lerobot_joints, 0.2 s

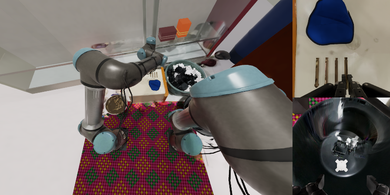R joints 16 -97 132 -125 -90 21, 227 -571 94, -1 0 -100, 100 -8 -1, 87. L joints 59 -48 75 -110 -96 -32, 654 -24 28, -16 -3 -99, -3 100 -2, 7. Camera 67 9 747, 38 1 -93, 2 -100 -1
{"right_j1.pos": 16.0, "right_j2.pos": -96.6, "right_j3.pos": 131.8, "right_j4.pos": -125.1, "right_j5.pos": -90.3, "right_j6.pos": 20.7, "right_grip.pos": 100, "left_j1.pos": 59.0, "left_j2.pos": -47.8, "left_j3.pos": 74.6, "left_j4.pos": -109.5, "left_j5.pos": -96.4, "left_j6.pos": -32.5, "left_grip.pos": 8}

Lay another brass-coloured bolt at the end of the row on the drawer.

{"right_j1.pos": 16.0, "right_j2.pos": -96.6, "right_j3.pos": 131.8, "right_j4.pos": -125.1, "right_j5.pos": -90.3, "right_j6.pos": 20.7, "right_grip.pos": 100, "left_j1.pos": 58.9, "left_j2.pos": -47.6, "left_j3.pos": 75.1, "left_j4.pos": -110.3, "left_j5.pos": -96.4, "left_j6.pos": -32.6, "left_grip.pos": 0}
